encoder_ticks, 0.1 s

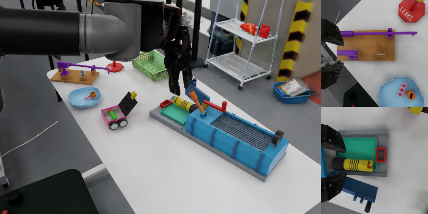R joints -89 -21 104 -74 -8 34 58, 596 -95 123, 21 2 -98, 92 33 20, 43. L joints -17 85 -19 -128 68 88 -12, 278 410 126, 0 1 -100, -64 -77 -1, 39. Camera 63 -853 722, 40 70 -59, 87 -50 0
1033,1805,3234,1201,1956,2433,2709,43,1860,3011,1833,593,2821,3048,1910,39

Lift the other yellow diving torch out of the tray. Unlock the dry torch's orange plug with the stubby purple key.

1065,1857,3234,1293,1952,2436,2702,42,1854,3015,1826,594,2834,3044,1920,38
